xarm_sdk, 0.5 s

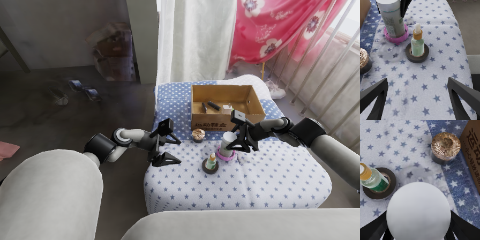R 462 -130 77, 16 68 -71, 97 -24 -1, 49. L 407 61 100, -2 -86 -50, -100 2 0, 74. Base. Camera 65 62 597, 70 -2 -71, -2 -100 1
right.set_servo_cartesian([462.1, -130.3, 76.8, -179.3, -44.5, 75.7])
right.set_gripper_position(460)
left.set_servo_cartesian([406.8, 60.7, 100.5, -179.9, -59.8, -91.3])
left.set_gripper_position(698)
base.move(0.0, 0.0, 0.0)

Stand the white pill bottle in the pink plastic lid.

right.set_servo_cartesian([461.9, -129.3, 71.1, -179.4, -44.7, 75.3])
right.set_gripper_position(393)
left.set_servo_cartesian([406.8, 60.6, 100.2, -180.2, -59.8, -91.1])
left.set_gripper_position(709)
